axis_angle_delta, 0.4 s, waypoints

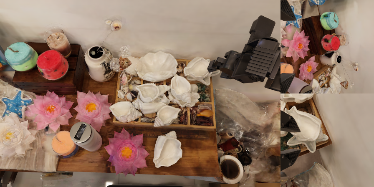R 532 -213 139, 36 5 -93, -35 -92 -19, 38. L 261 447 281, 74 -31 -59, -37 -93 2, 103. Camera 176 47 779, 38 1 -92, 3 -100 0

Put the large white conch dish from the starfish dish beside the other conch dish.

right position: 1.3 -0.1 0.2; rotation: -0.10 0.70 -0.71 0.7; gripper: 3.8
